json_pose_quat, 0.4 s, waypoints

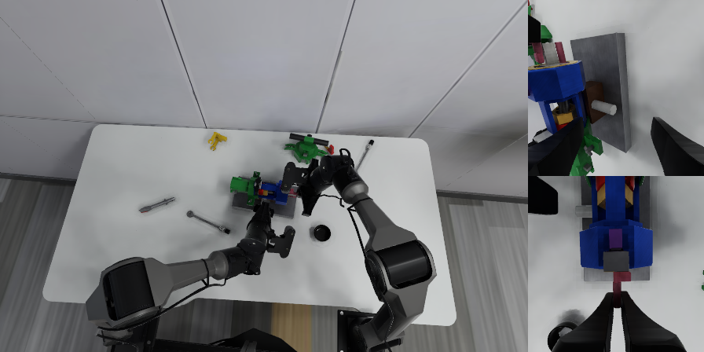R 358 -133 105, 3 26 -96, 99 -14 0, 7. L 280 -24 85, 59 -8 -80, -78 20 -59, 70. Camera 58 -45 958, 38 3 -92, 5 -100 -1
{"right": {"position": [0.358, -0.133, 0.105], "rotation": [0.089, -0.749, -0.649, -0.100], "gripper": 0.007}, "left": {"position": [0.280, -0.024, 0.085], "rotation": [0.218, -0.590, 0.745, -0.225], "gripper": 0.070}}

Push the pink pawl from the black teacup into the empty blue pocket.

{"right": {"position": [0.359, -0.129, 0.106], "rotation": [0.089, -0.748, -0.650, -0.099], "gripper": 0.000}, "left": {"position": [0.280, -0.025, 0.085], "rotation": [0.217, -0.590, 0.745, -0.225]}}
